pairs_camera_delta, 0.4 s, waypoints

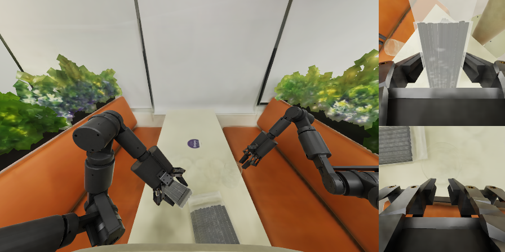R 298 207 708, -43 78 46, -7 -53 84, 23. L -41 249 475, 48 77 42, -61 64 -47, 62. Base. Camera 703, 0 -85 -53

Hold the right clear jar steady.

R: position x=-1 y=+4 z=+1 rotation rx=-0.1 ry=-0.3 rz=-0.1 grip=+2 | L: position x=+70 y=-81 z=-3 rotation rx=-7.4 ry=-2.1 rz=-22.4 grip=-41 | base forward=+0 left=+0 turn_left=+0.0
